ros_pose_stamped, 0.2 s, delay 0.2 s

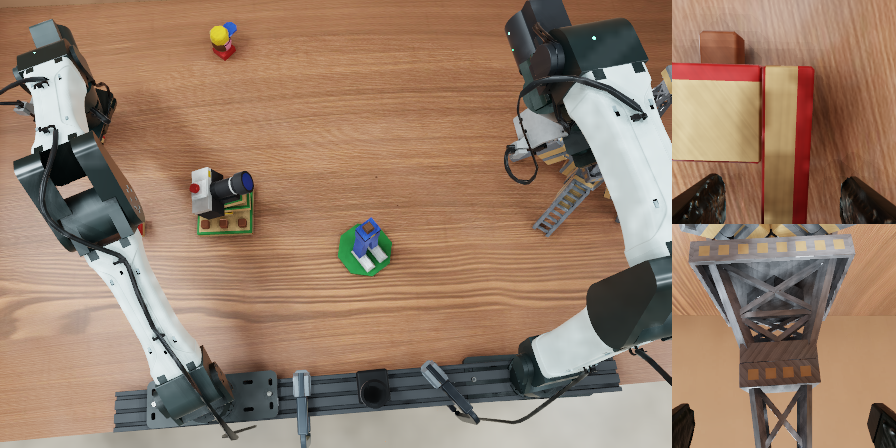R 318 -332 247, 12 -71 -70, 99 10 6, 82. L 476 469 20, 6 25 -97, 97 -23 0, 47. Camera -4 50 883, 31 -1 -95, -7 -100 -1
right_pose: {position: {x: 0.3185, y: -0.3320, z: 0.2469}, orientation: {x: 0.627, y: 0.675, z: -0.238, w: 0.307}}
right_gripper: {position: 0.0823}
left_pose: {position: {x: 0.4756, y: 0.4687, z: 0.0196}, orientation: {x: -0.778, y: -0.615, z: -0.100, w: 0.079}}
left_gripper: {position: 0.0471}

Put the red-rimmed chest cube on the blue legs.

right_pose: {position: {x: 0.3185, y: -0.3320, z: 0.2470}, orientation: {x: 0.628, y: 0.675, z: -0.237, w: 0.307}}
right_gripper: {position: 0.0820}
left_pose: {position: {x: 0.4752, y: 0.4683, z: 0.0199}, orientation: {x: -0.781, y: -0.612, z: -0.101, w: 0.079}}
left_gripper: {position: 0.0022}
